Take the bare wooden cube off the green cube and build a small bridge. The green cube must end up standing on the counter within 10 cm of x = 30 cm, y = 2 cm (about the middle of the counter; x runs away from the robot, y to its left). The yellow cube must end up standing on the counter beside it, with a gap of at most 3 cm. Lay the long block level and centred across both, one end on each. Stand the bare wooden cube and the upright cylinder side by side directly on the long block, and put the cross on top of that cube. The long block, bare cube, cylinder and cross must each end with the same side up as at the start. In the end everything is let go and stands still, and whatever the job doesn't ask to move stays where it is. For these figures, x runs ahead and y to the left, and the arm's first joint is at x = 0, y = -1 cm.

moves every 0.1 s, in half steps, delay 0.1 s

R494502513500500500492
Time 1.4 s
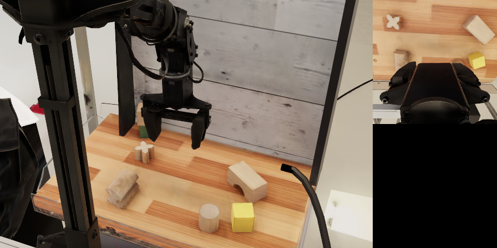C536 R491609385501600494404503529056

R487508523500498500492
R479510546506494500495
R467518561510490501500
R462522577519482499500
R460522586528476497500
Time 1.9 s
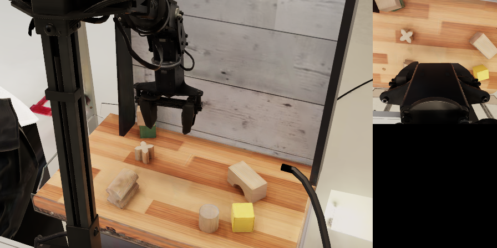C536 R487610398503600503403502523048

R459524580534470499500
R460524572535466499500
R468524556531472502500
R473524546528476504500
R481524530520482503500
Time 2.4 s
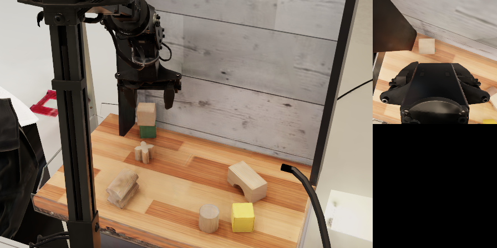C536 R480613415500595532400500500048

R487524517512486503500
R491524510508492502500
R493524502504496501500
R494518498
R495516495
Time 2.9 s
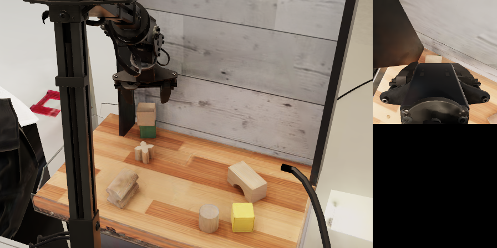C536 R478615420496591542400500491048

R496514493
R497512495
R497512495
R497512495
R497510495
R497506497
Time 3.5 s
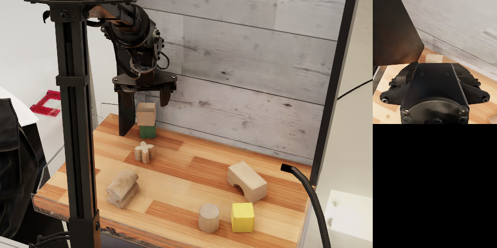C536 R478616419495591542400499490048

hold
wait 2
R499510502506508502500
R499518504514516502500
R498530499510514501500
R495536496502506501500
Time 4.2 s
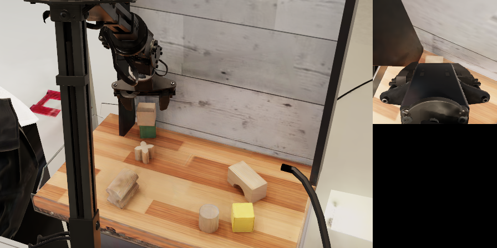C536 R478619420497588548400500495048

R499530498
R501524498
R501514498
R501508498
R501504498500500500469
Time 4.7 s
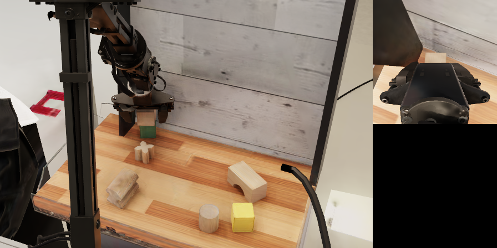C536 R477625420498588548400499498048

R500500500500500500469
R502500499498500499482
R501500498498500499489
R501500498499502502489
R500500500500500500489
hold
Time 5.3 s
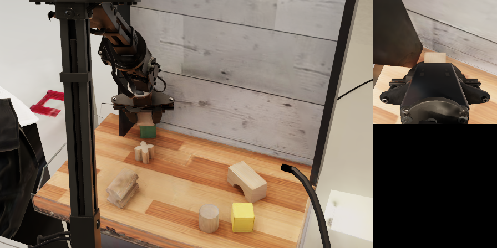C536 R477625420498587548400499498029

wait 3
R503474505502500501490
R504446509504500499490
R518452486502490499490
R529460469506482500490
R552488438501474502490
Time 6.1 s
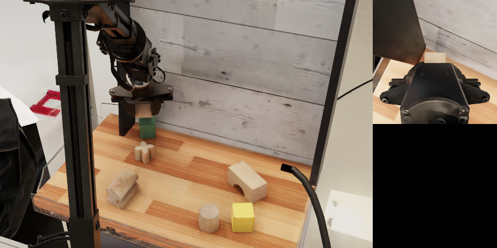C536 R478618417494587549401501487029

R569514413498466501490
R568532417498472501490
R561540428497478503490
R536544454497488503490
R521546477499498502490
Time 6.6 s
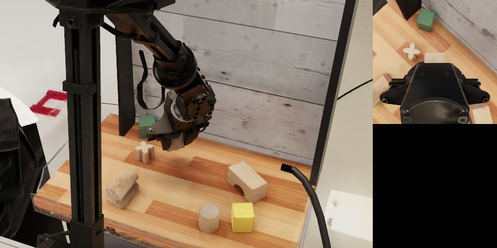C536 R491624401482587545408501461029

R509538488
R505526495
R504514499
R504510499
R504504501
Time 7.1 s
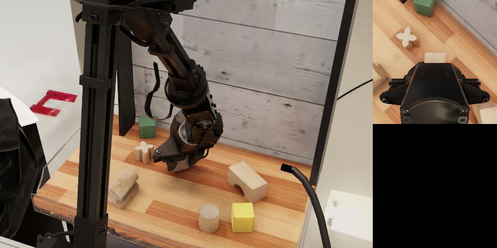C536 R492632399479587544409499458029

R504502499
R504500499
R504500499
R504500501
hold
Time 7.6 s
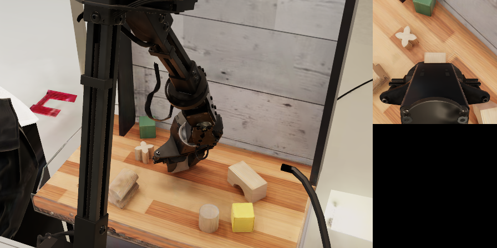C536 R492632399479587544409499459029

hold
hold
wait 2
R501500498498500499514
R500498500500500500514
R500500500500502500510
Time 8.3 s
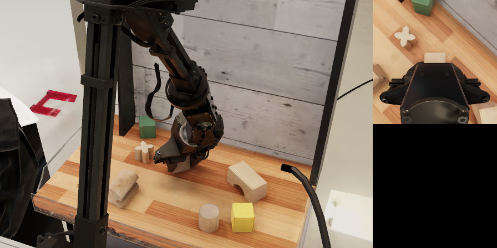C536 R492632399480587544409499459040

hold
hold
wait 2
R498478506502498501500
R501456511504498501500
R501440511
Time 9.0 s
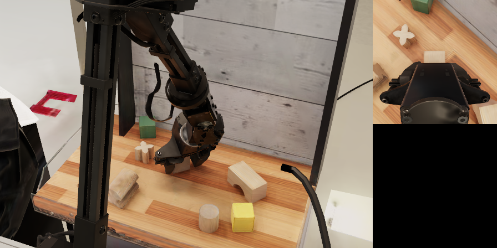C536 R492630398480588542409498460041

R502430509
R488440528501506496500
R473454546497510495500
R450474567493512494500
R435486584491516495500
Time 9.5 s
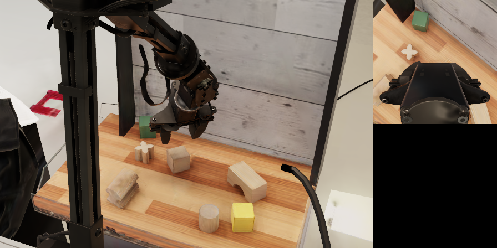C536 R491619404486590542405499469041

R435498580491512495500
R441516565488510497500
R459526543492506498500
R474530526494502498500
R489526511
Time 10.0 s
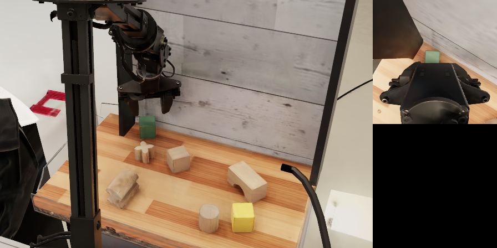C536 R479621419493593536401499483041

R495520505
R497508503
R496500505
R495500503
R496498505
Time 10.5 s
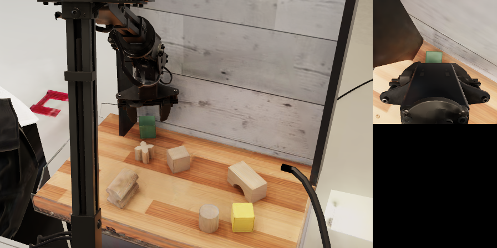C536 R478624419493594534401499483041

R497498503
R497498503
R497498503
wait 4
R499512498508506502500
R497526495513512504500
R494538490505508504500
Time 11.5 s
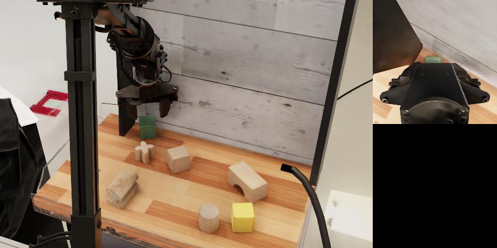C536 R478624421494591541401500485041

R497542489
R498536491
R500528492
R500520492
R500512494
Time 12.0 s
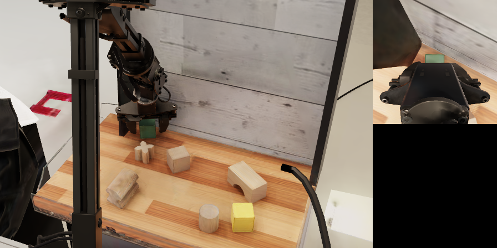C536 R478631421494591542401499488041

R500508494498502499474
R500506494498502499474
R498506493498500501486
R500506492498500501489
R500506492498502501489
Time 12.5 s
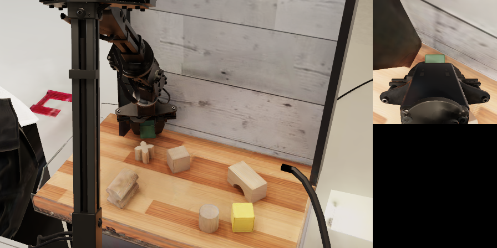C536 R478632421494590543401499488028

R500504494498500499489
R502504494
hold
R499502498
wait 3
R500476500
R501448502502500501490
R512422487504494499490
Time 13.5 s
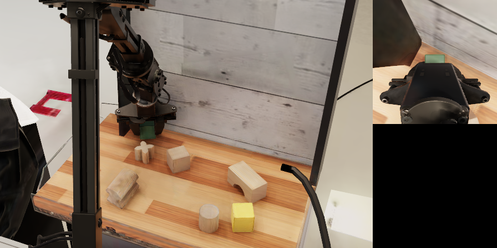C536 R477631420494591541401499488028

R525404476506490500490
R549416443506480500490
R573434414506476502490
R584468399502478501490
R584492399504478501490
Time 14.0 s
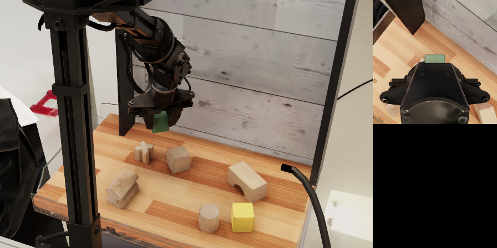C536 R488616401485591538406500465028

R563530422502484501490
R549556449502494501490
R526554480
R512556495
R508536502
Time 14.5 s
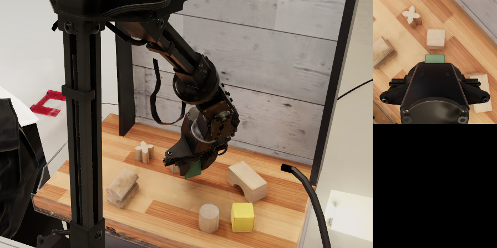C536 R497628389480591537411499455028

R505524504
R507510506
R507504506
R507498506
R505498505
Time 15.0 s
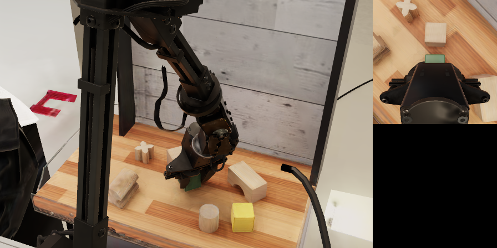C536 R497632389480591536410498456028

R507498506
R507496506
R507496506
R505498504
R505498504
R503498503
hold
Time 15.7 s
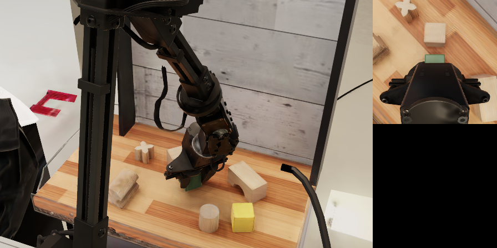C536 R497632389480591537410498456028

hold
R500500500500500500514
R500500500500500500514
R500498500502500501510
hold
hold
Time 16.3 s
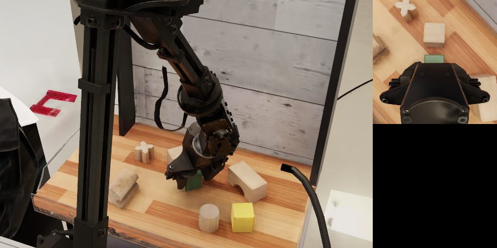C536 R497632389480591537410499456040

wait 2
R503476505502498499500
R504452509
R505438505502496499506
R507430504503494497506
R516452486494474492500
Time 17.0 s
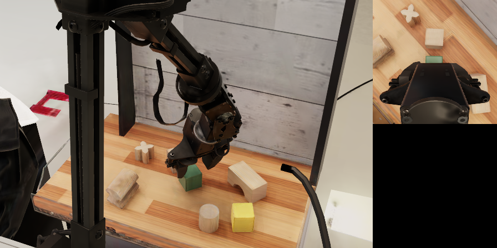C536 R498623389480591536412499453045

R526474474486454490500
R537488463483438485500
R544494454482426481500
R545504450481424478500
R545510450484424475500
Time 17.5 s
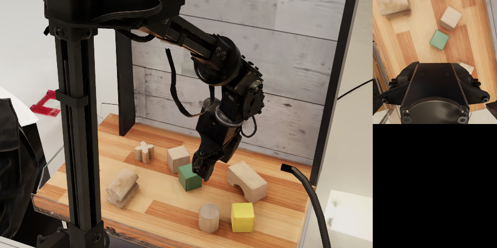C536 R507619379482598510453501412046

R536514458489434478500
R531516461491444481500
R523520469494458486500
R515522475496470491500
R509520484498482493500
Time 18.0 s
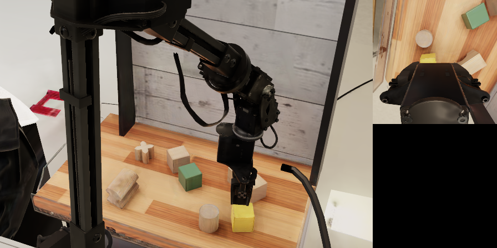C536 R514622372497600499499499400046

R503518488497490497500
R500512492498494499500
R500506494
R499502496
R499502496
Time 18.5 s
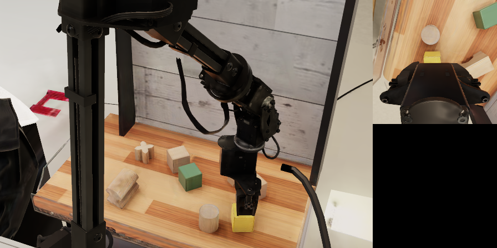C536 R515624371498600499502499400046

hold
R499502498
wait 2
R501510498
R501520496
R499532498500502500500
R501534498
R499530498
R498522499
